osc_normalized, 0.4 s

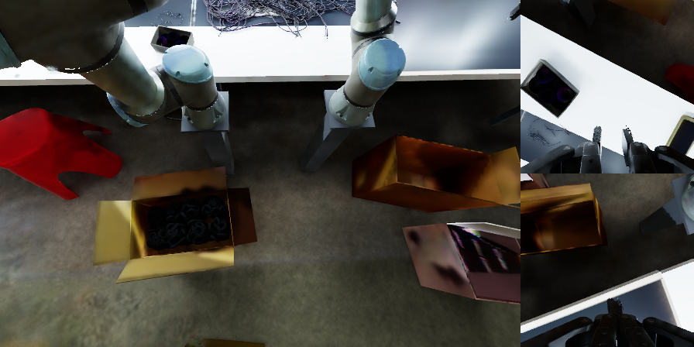R 91 -594 920, 3 -2 -100, 37 93 0, 0. L 229 541 914, 13 5 -99, -45 89 -1, 24. Camera -445 103 1296, 30 -4 -95, -4 -100 3

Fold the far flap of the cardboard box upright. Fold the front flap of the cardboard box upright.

[-0.696, -0.033, -0.272, 0.096, 0.190, -0.171, 1.00, -0.355, 0.287, -0.283, -0.088, 0.139, 0.205, 0.45]
